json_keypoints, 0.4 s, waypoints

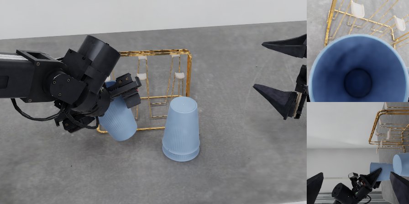R 209 -203 235, 62 78 -1, -1 0 -100, 87. L 253 82 133, 64 -29 -71, 2 -92 39, 74. Camera -340 74 598, 79 -11 -61, -13 -99 0
{"right": {"points": [134.1, -297.0, 235.3, 209.4, -203.2, 287.9, 208.2, -203.1, 181.2]}, "left": {"points": [176.0, 116.1, 219.2, 253.5, 38.2, 151.8, 251.7, 125.2, 115.2]}}

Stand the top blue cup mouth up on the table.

{"right": {"points": [134.1, -297.0, 235.3, 209.4, -203.2, 288.5, 208.2, -203.1, 180.7]}, "left": {"points": [176.6, 89.7, 190.8, 254.6, 58.0, 101.1, 253.3, 111.7, 97.2]}}
